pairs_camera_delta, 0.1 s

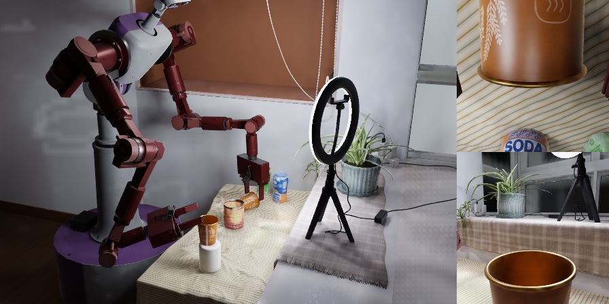R -105 201 1622, 94 -34 6, 18 34 -92, 92. L 110 177 2120, 6 94 33, -59 -23 77, 88. Camera 957, 0 -94 -34

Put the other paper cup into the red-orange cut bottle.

R: position x=+0 y=+0 z=+0 grip=-1 | L: position x=+1 y=+11 z=+4 rotation rx=+0.0 ry=+0.0 rz=-0.1 grip=-1
